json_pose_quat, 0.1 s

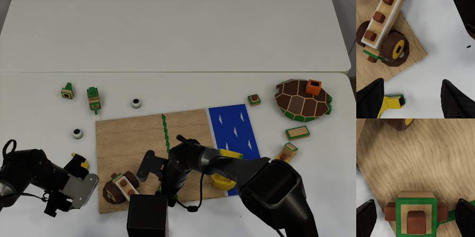R 274 29 23, 6 24 -97, 97 -25 -1, 75. L 199 222 133, 19 -29 -94, -88 38 -29, 55. Camera -239 -34 1082, 58 3 -82, 6 -100 0
{"right": {"position": [0.274, 0.029, 0.023], "rotation": [0.079, -0.785, -0.606, -0.098], "gripper": 0.075}, "left": {"position": [0.199, 0.222, 0.133], "rotation": [0.001, -0.530, 0.830, -0.175], "gripper": 0.055}}

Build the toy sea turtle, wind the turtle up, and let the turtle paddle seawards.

{"right": {"position": [0.274, 0.030, 0.020], "rotation": [0.082, -0.784, -0.606, -0.102], "gripper": 0.076}, "left": {"gripper": 0.056}}
